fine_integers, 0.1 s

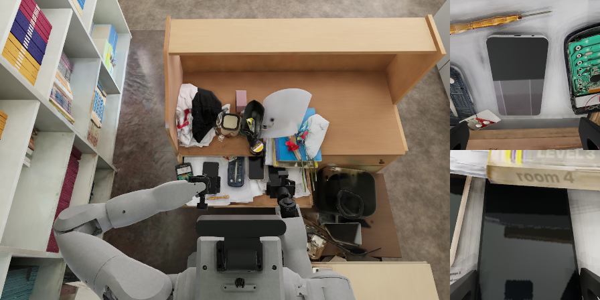R 466 -214 17, 75 2 -66, 2 -100 0, 81. L 425 119 118, 32 -2 -95, 5 100 0, 85. Camera 57 27 1351, 39 1 -92, 0 -100 -1
46577,-21356,1653,-28497,-342,-12982,8055,42458,11908,11846,763,28177,-144,8533

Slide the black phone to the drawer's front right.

42658,-21467,2533,-28268,-910,-13043,5978,42464,11907,11848,760,28175,-145,8453
